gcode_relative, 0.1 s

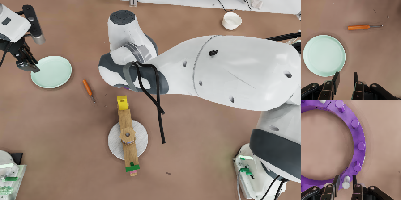R 380 55 47, 2 3 -100, -99 -13 -2, 29. L 334 353 209, 0 0 -100, -90 -43 0, 31. Camera -3 7 706, 38 -11 -92, -4 -99 10

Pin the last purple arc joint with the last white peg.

T1 G91 G1 X0.6 Y-3.5 Z14.6 A0.0 B0.0 C0.0 S28.1
T2 G91 G1 X0.0 Y0.0 Z0.0 A0.0 B0.0 C0.0 S30.5
